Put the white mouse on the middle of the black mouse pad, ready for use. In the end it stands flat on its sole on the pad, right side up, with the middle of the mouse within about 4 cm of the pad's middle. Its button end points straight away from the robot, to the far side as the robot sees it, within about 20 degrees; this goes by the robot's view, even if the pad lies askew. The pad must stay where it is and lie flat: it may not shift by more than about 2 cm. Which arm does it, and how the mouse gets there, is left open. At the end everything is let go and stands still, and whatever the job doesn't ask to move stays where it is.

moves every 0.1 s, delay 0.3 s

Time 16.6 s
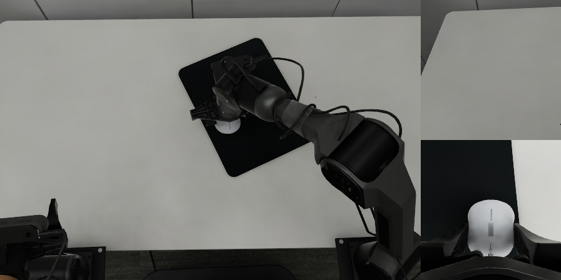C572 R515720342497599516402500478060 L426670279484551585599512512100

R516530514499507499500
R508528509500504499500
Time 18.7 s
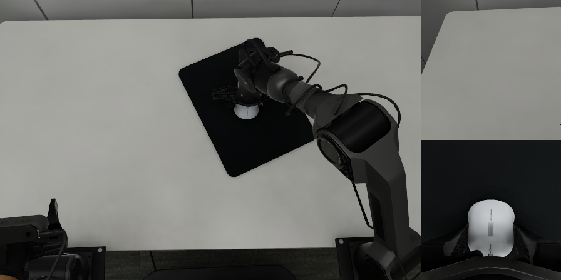C572 R527733353501599515400502495063 L426670279484551585599512512100

hold
hold
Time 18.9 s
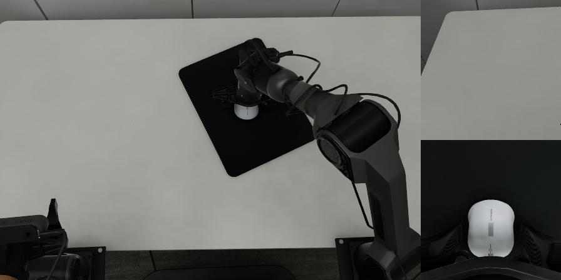C572 R527733353501599515400502495079 L426670279484551585599512512100

R500481497500499501521
R501462493500499501520
R501442490500500501510
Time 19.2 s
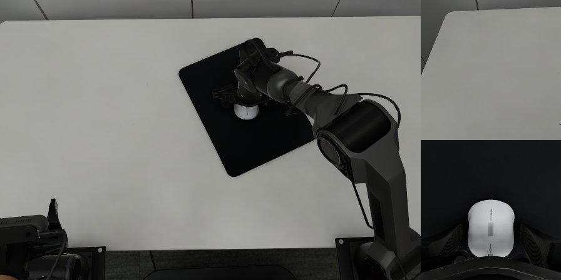C572 R527733353501599515400502495079 L426670279484551585599512512100

R501432486
R499439486
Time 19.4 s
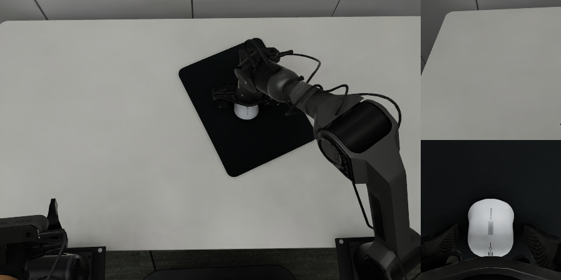C572 R527731353500599515400501495094 L426670279484551585599512512100

R498449488
R497470490
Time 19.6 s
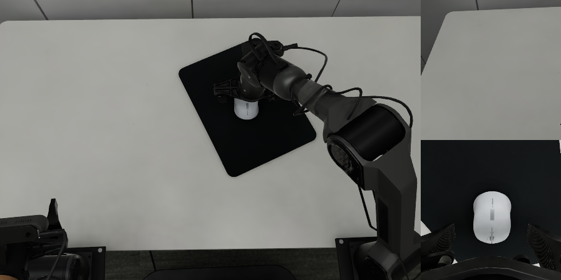C572 R528719352500599516400501496099 L426670279484551585599512512100

R497485493
R497493495
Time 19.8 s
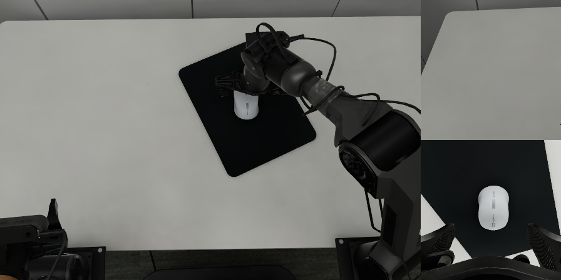C572 R528712351500599517400501497099 L426670279484551585599512512100

R497495496
R496495497
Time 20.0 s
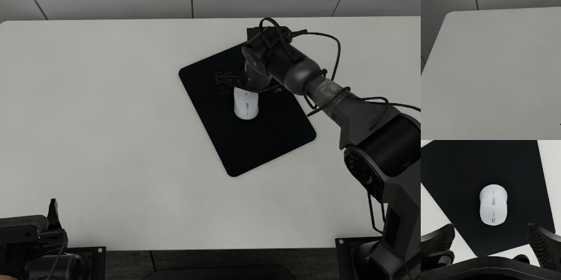C572 R528707350501599516400501497099 L426670279484551585599512512100

R496495496
R497495497
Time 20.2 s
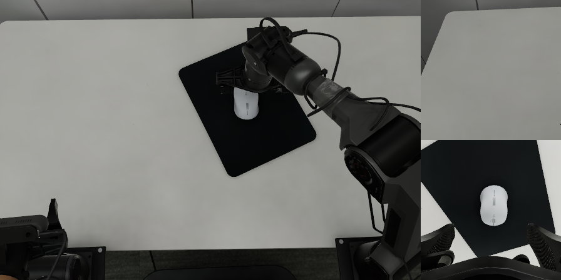C572 R528707350500599516400501496099 L426670279484551585599512512100

R498496498
R499498499
hold
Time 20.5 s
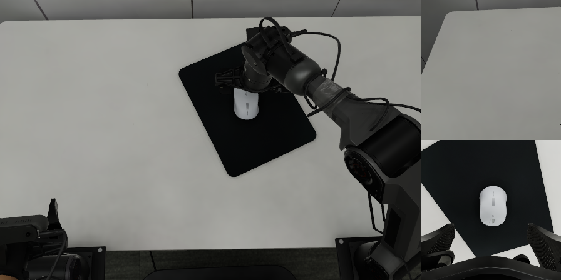C572 R528707349500599515400501496099 L426670279484551585599512512100

hold
hold
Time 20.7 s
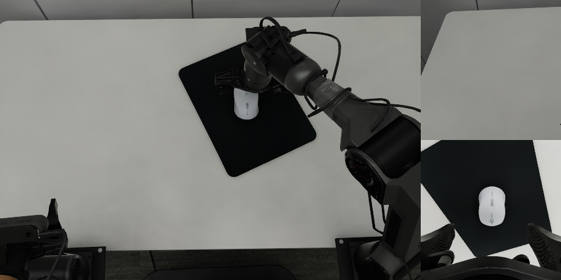C572 R527706349500599515400500496099 L426670279484551585599512512100

hold
hold
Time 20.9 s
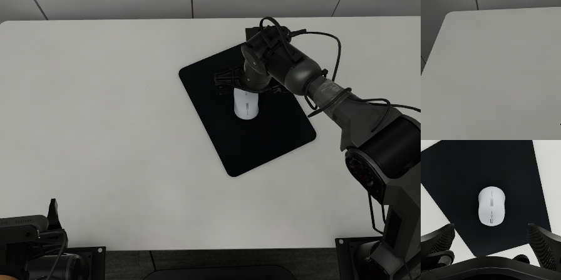C572 R527706349500599515400500496099 L426670279484551585599512512100

hold
hold
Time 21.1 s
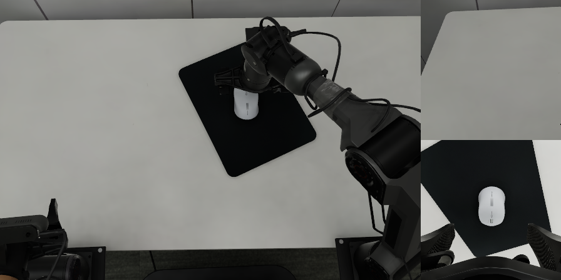C572 R527706349500599515400500496099 L426670279484551585599512512100

hold
hold
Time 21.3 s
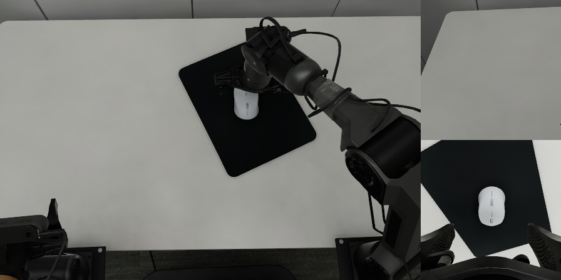C572 R527706349500599515400500496099 L426670279484551585599512512100

hold
hold
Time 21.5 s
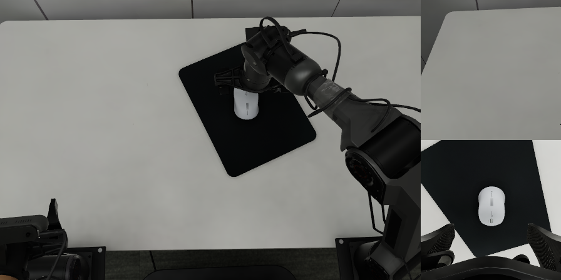C572 R527706349500599515400500496099 L426670279484551585599512512100

hold
hold
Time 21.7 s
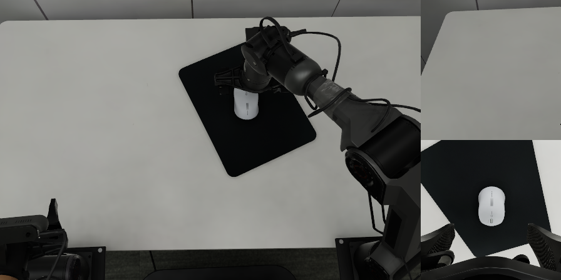C572 R527706349500599515400500496099 L426670279484551585599512512100

done
